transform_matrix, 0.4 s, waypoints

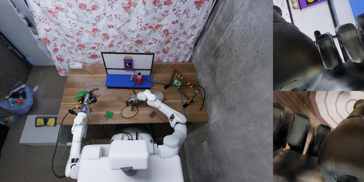R 472 12 27, -51 13 -85, -79 -46 40, 68, tips -6 -133 242, -6 -215 242, 9 -149 145, 31 -152 139, 49 -153 126. L 520 284 252, 42 -88 23, 84 28 -47, 72, tips -41 132 229, -42 217 227, -17 158 128, 3 162 122, 21 171 111. Camera -80 -21 1379, 48 -2 -88, -2 -100 1
right matrix: 0.340 -0.789 -0.511 0.472 -0.876 -0.463 0.132 0.012 -0.341 0.403 -0.849 0.027; gripper: 0.068; thumb: -0.006 -0.133 0.242; index: -0.006 -0.215 0.242; middle: 0.009 -0.149 0.145; ring: 0.031 -0.152 0.139; little: 0.049 -0.153 0.126
left matrix: -0.347 0.840 0.417 0.520 -0.388 0.277 -0.879 0.284 -0.854 -0.467 0.229 0.252; gripper: 0.072; thumb: -0.041 0.132 0.229; index: -0.042 0.217 0.227; middle: -0.017 0.158 0.128; ring: 0.003 0.162 0.122; little: 0.021 0.171 0.111

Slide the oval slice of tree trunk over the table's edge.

right matrix: 0.341 -0.783 -0.521 0.421 -0.876 -0.465 0.125 -0.007 -0.340 0.414 -0.844 0.023; gripper: 0.070; index: -0.006 -0.214 0.242
left matrix: -0.347 0.840 0.417 0.520 -0.388 0.276 -0.879 0.284 -0.854 -0.467 0.230 0.252; gripper: 0.073
